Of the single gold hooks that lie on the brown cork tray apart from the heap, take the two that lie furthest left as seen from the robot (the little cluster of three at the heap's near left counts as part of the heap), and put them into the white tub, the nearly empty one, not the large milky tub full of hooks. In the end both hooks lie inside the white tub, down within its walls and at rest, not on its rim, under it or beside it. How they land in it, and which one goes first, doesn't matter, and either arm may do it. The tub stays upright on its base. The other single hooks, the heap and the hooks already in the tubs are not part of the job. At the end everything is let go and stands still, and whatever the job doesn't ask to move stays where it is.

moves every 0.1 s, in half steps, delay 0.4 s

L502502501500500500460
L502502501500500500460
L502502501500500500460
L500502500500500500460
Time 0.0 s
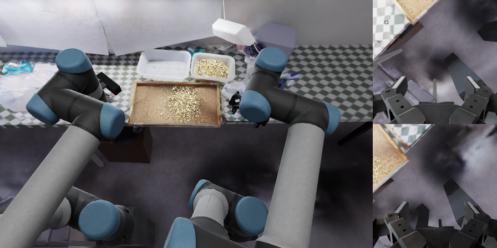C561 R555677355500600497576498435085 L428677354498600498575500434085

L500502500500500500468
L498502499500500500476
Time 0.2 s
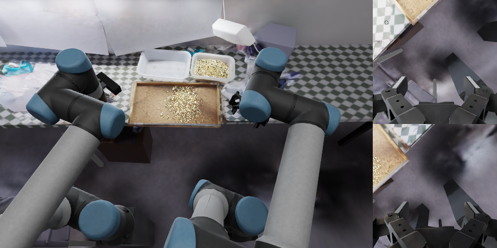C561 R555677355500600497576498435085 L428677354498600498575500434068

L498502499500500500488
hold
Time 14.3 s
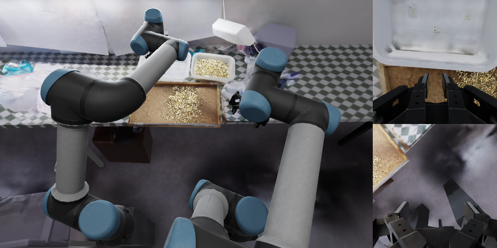C561 R555677355500600497576498435085 L468718456500600499600500496021

L493588374
L488584368
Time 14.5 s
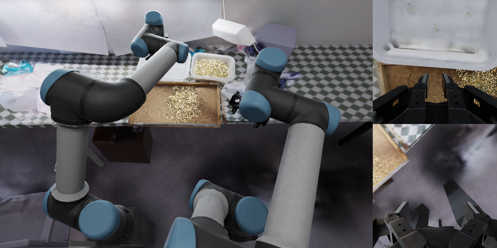C561 R555677355500600497576498435085 L468722452500600499600500496021

L484572375
L482554397
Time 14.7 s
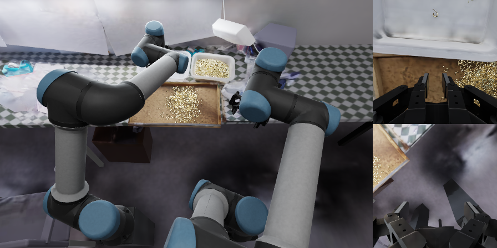C561 R555677355500600497576498435085 L468730443500600499600500496021

L488534432
L494512469
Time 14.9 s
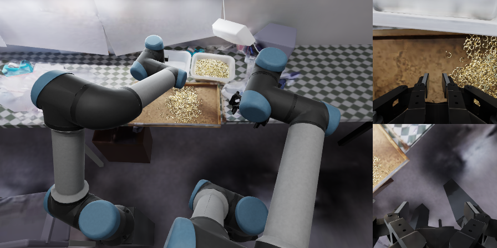C561 R555677355500600497576498435085 L467739430500600499600500496021

L501502493
hold
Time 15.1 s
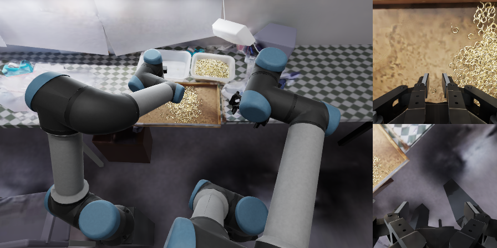C561 R555677355500600497576498435085 L465744420500600499600500496021

hold
hold
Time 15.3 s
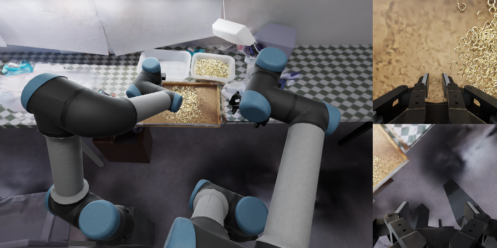C561 R555677355500600497576498435085 L465746416500600499600500496021

hold
L500500500
